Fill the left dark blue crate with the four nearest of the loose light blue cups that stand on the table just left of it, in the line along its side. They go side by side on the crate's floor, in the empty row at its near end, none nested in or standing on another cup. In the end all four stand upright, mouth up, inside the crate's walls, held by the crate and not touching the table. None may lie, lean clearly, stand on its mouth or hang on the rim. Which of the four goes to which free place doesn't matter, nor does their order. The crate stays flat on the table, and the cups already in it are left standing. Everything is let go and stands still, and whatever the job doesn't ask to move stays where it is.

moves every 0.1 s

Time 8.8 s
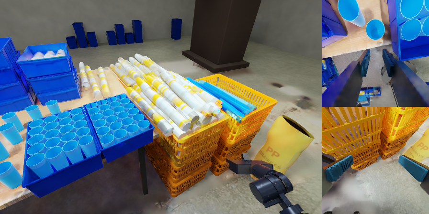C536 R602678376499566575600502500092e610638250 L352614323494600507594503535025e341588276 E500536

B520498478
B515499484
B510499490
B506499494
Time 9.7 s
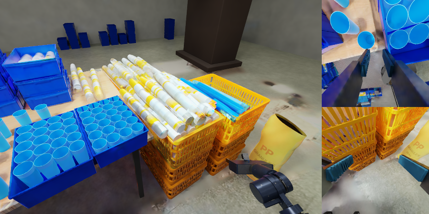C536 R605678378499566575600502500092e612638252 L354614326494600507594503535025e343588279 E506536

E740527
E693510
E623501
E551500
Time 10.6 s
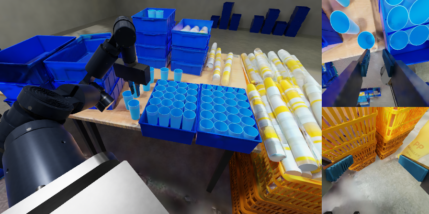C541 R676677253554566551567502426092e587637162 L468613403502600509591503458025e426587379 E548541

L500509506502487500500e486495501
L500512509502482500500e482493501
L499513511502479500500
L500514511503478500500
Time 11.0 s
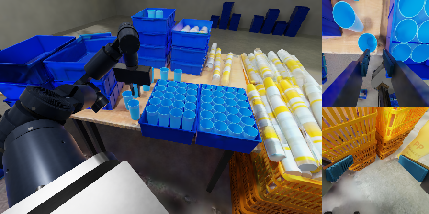C541 R676677253554566551567502426092e587637162 L469618407499599513599503486025e422586379 E548541

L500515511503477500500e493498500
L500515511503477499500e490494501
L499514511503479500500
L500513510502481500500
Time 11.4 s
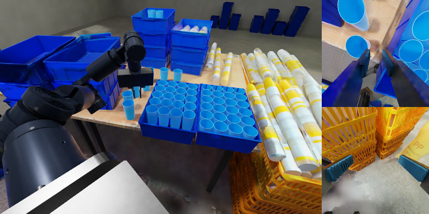C541 R676677253554566551567502426092e587637162 L469624412495599516598502521025e421587379 E548541

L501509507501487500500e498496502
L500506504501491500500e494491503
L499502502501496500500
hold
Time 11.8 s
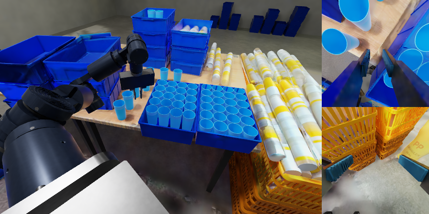C541 R676677253554566551567502426092e587637162 L469627413493598517595501532025e420586379 E548541

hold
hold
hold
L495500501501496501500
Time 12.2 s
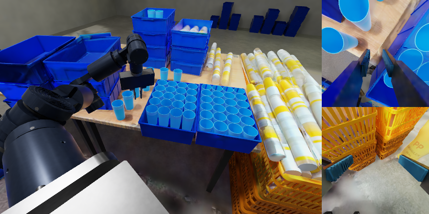C541 R676677253554566551567502426092e587637162 L468627413492598517594502533025e419585379 E548541

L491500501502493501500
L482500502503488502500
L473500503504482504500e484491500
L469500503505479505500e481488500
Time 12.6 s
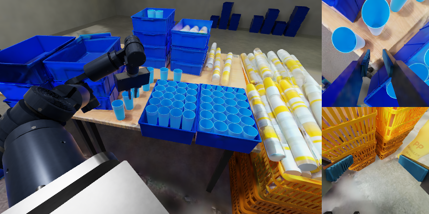C541 R676677253554566551567502426092e587637162 L460627414484597520584503554025e415584379 E548541

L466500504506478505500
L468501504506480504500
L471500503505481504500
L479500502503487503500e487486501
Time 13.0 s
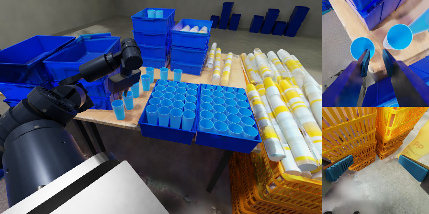C541 R676677253554566551567502426092e587637162 L447627416473594521565502576025e411583378 E548541

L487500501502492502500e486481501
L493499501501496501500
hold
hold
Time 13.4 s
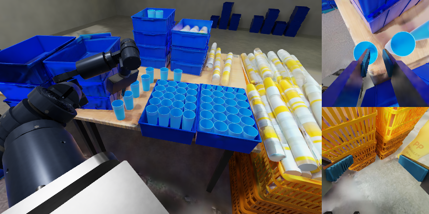C541 R676677253554566551567502426092e587637162 L444627416470593521560501580025e407579378 E548541

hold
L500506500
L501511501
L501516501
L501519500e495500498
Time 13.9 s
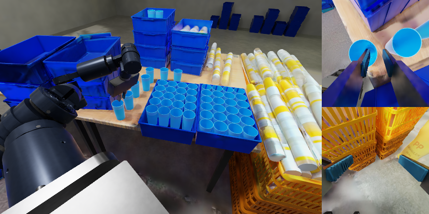C541 R676677253554566551567502426092e587637162 L445632416471593521560501580025e407581377 E548541

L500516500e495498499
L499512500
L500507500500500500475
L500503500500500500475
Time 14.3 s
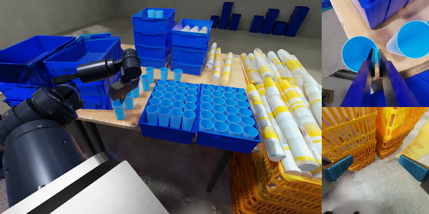C541 R676677253554566551567502426092e587637162 L445636416470593521561501580005e406581377 E548541

L500501500500500500494
hold
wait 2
L501489499
L503479498
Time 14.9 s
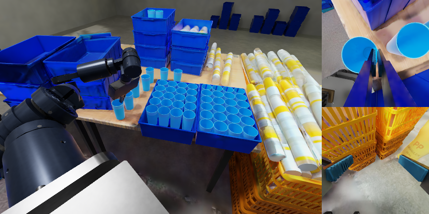C541 R676677253554566551567502426092e587637162 L445634416470593520560502580004e407579378 E548541

L518461489501506500497
L531447480500512500497
L543444473500517499497e535475514
L551444468500520499497e544470514
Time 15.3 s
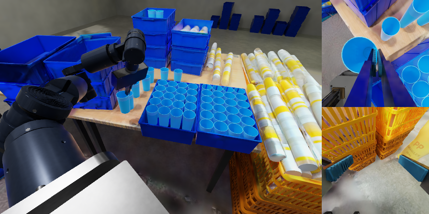C541 R676677253554566551567502426092e587637162 L460613406475593525575503566003e419573382 E548541

L553459467500520499497
L555476466500520499497
L553489466500520499497
L550497467500519499497e536485499
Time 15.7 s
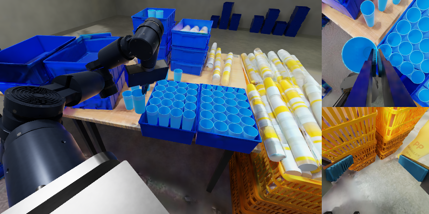C541 R676677253555566551567502426092e587637162 L483604391484594531591502540003e440569384 E548541

L536499476500514500497e521480500
L523498485500509500497
L512499492500504499497
L503500498
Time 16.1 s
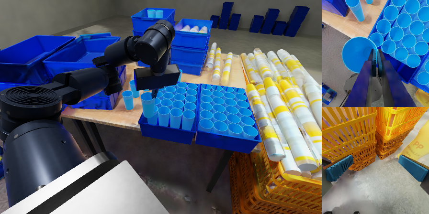C541 R676677253554566551567502426092e587637162 L492604385488594533596501530003e446564384 E548541

hold
hold
L499504500
L498509499499500500497
L498521498
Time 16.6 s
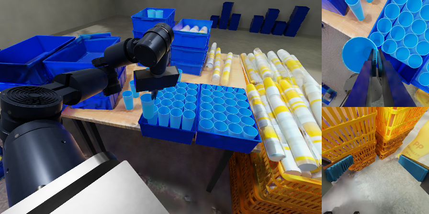C541 R676677253554566551567502426092e587637162 L491607385489594532596501529003e445566384 E548541

L499532499499501499497e487514501
L499538500e486518500
L499541500
L499538499
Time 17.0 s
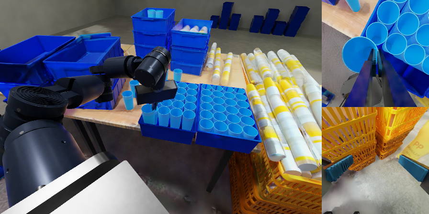C541 R676677253555566551567502426092e587637162 L491623385490594532596500529003e440575384 E548541

L499533500
L499526500
L500520500e500520495
L500513500e502519495
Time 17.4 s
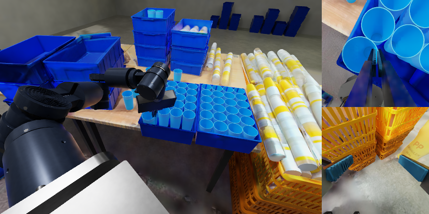C541 R676677253555566551567502426092e587637162 L491633385490594532596501529003e438582382 E548541

L499509499
L500505500500500501514
L500502500500500500510
hold
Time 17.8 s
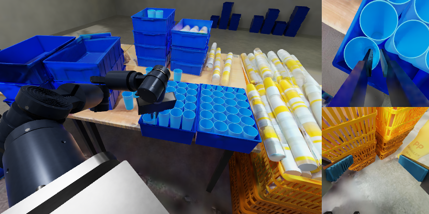C541 R676677253555566551567502426092e587637162 L491635385489594532596501529014e438584382 E548541

hold
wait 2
L500492500
L500483500
L496480508
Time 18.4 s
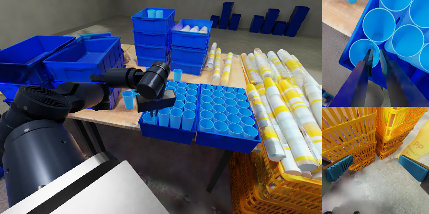C541 R676677253555566551567502426092e587637162 L490631386490594532596501528013e437582382 E548541

L490481515
L480489529498500500506
L472497541496500499506
L467500547496499499507
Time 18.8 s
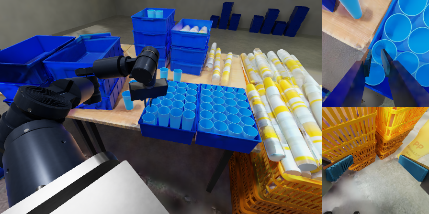C541 R676677253555566551567502426092e587637162 L481627400491595528596501527021e424575383 E548541

L465500550496499499506
L464500550496499499500
L464500550496499499500
L467500547497499499500
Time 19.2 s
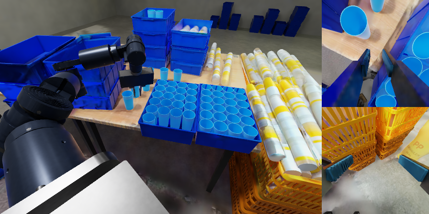C541 R676677253554566551567502426092e587637162 L466627422492597522596502527024e410568381 E548541

L469500544497499499500
L477500532
L486499521498499499500
L493500510e502504500
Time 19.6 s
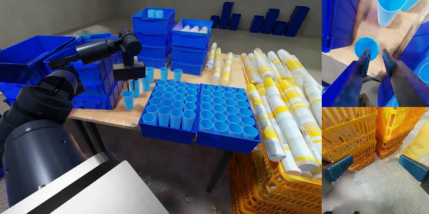C541 R676677253555566551567502426092e587637162 L456627434492598519596502528024e408565381 E548541

L500499502e501505500
hold
hold
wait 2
L501506501
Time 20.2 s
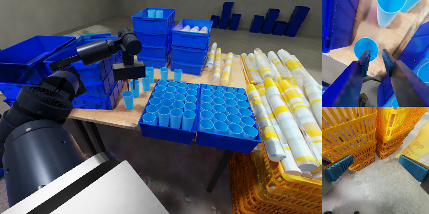C541 R676677253555566551567502426092e587637162 L457627434493598518596502528024e408567381 E548541

L502511502
L502516501
L502519501
L501516500
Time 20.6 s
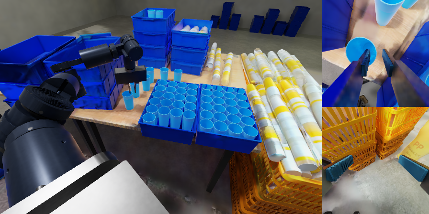C541 R676677253555566551567502426092e587637162 L458634435493598518596502527024e409569381 E548541

L500512500
L500507500500500500475
L500503500500500500475
L500501500500500500494
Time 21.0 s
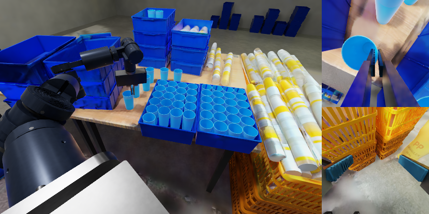C541 R676677253555566551567502426092e587637162 L458636435493598518596502527005e409570380 E548541

L500500500500500500495
L500500500500500500495
L500500500500500500495
L500491500
L500482500
L509465491
L517451482500502500495
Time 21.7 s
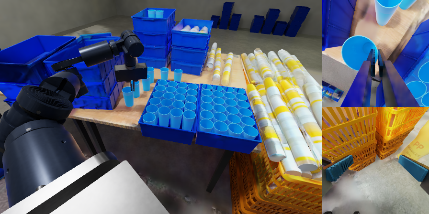C541 R676677253555566551567502426092e587637162 L460625432492598518596503527005e411567381 E548541

L527446471500503499495
L535446462500503499495
L538458458500504500495
L540470456500505500495
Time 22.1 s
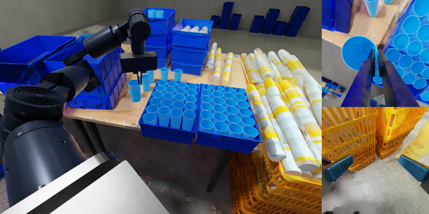C541 R676677253555566551567502426092e587637162 L475606415494598518597502523005e423563384 E548541

L541485455500505500495e538504503
L540496455500504500495
L540499455499505500495
L540499455500505500495
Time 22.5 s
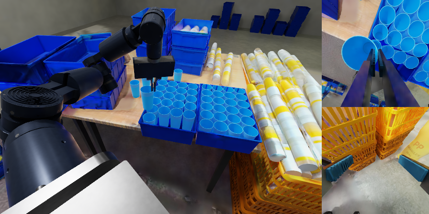C541 R676677253555566551567502426092e587637162 L493604396495598518598502517005e440565384 E548541

L538500457500504500495
L536499460499504500495e536495494
L526499471500503500495e524492495
L516499481
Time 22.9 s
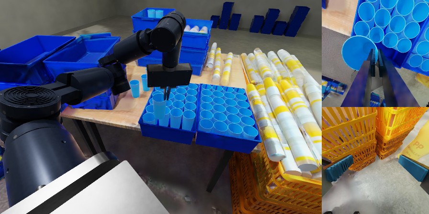C541 R676677253555566551567502426092e587637162 L506604381496598518599502513005e453564382 E548541

L507499491
L502500498
hold
hold
L500504500
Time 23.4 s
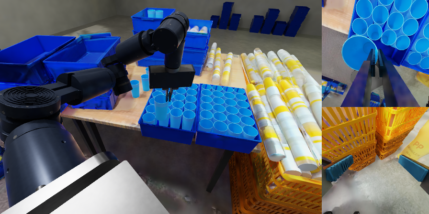C541 R676677253555566551567502426092e587637162 L507604380496598518599502512005e455564382 E548541

L500508500500501499495
L500521500
L500532500
L499538500
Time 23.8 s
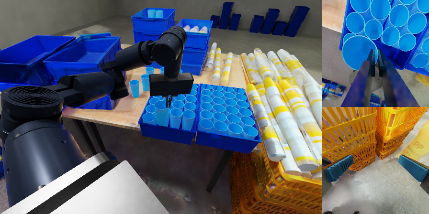C541 R676677253555566551567502426092e587637162 L507614380497598518599501512005e452570382 E548541

L499541500
L499538500
L499533500
L500525500e497522495
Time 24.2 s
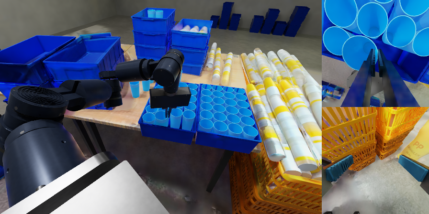C541 R676677253555566551567502426092e587637162 L507629380497598518599501512005e449579381 E548541

L500519500e499520495
L500514499
L499509499
L500505500500500500514
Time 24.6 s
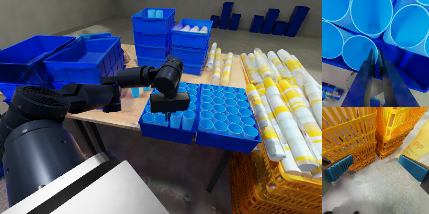C541 R676677253555566551567502426092e587637162 L507634380497598518599501512010e448584380 E548541

L500502501500500500508
hold
Le502505498
Le502505498
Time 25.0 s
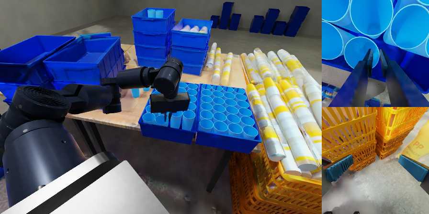C541 R676677253555566551567502426092e587637162 L507635380497598518599501512013e448585380 E548541

hold
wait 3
L500491500
L500483500
L494481511
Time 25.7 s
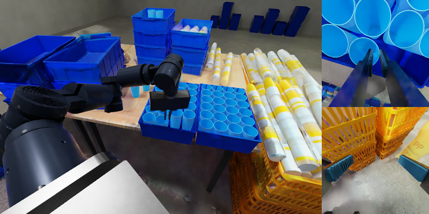C541 R676677252555566551567502426092e587637162 L507631380497598518599501511013e448583380 E548541

L488483522501502500500
L480491538502503500504
L474498550502504500500
L471500555502504500505
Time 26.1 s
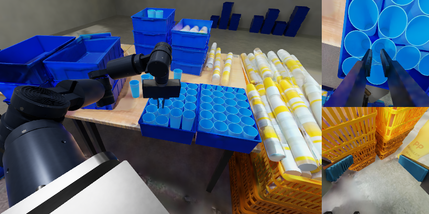C541 R676677253555566551567502426092e587637162 L498627398498598521600501504018e437578383 E548541

L470500557502503500500
L469500557502503500505
L469499557502504500500
L469500557502504500500
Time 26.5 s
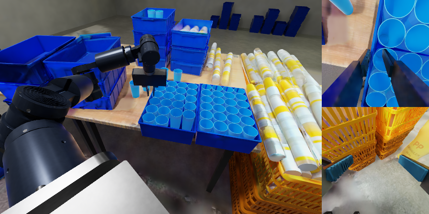C541 R676677253555566551567502426092e587637162 L484627423499597524600501497024e424573383 E548541

L470500556502504500500
L470499556503504500500
L470499557503504500500e498498500
L472500554502503500500e506498501
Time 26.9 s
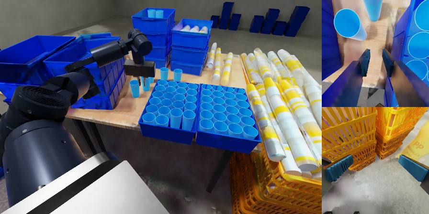C541 R676677253555566551567502426092e587637162 L470627448500596527599503490024e420570383 E548541

L474500550502503499500
L481499537
L488499524501501500500
L496499512
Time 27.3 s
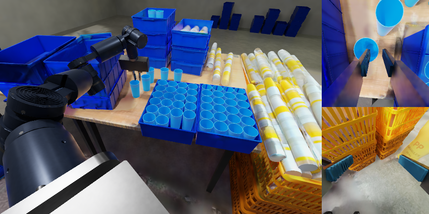C541 R676677253555566551567502426092e587637162 L463627462502596529599502486024e424567384 E548541

L500499502
hold
hold
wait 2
L502506501
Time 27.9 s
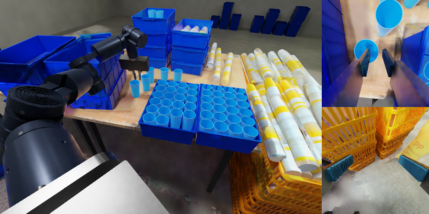C541 R676677253555566551567502426092e587637162 L463627463502596529599502486024e424567384 E548541

L504511502
L504516501
L502519500
L500516500
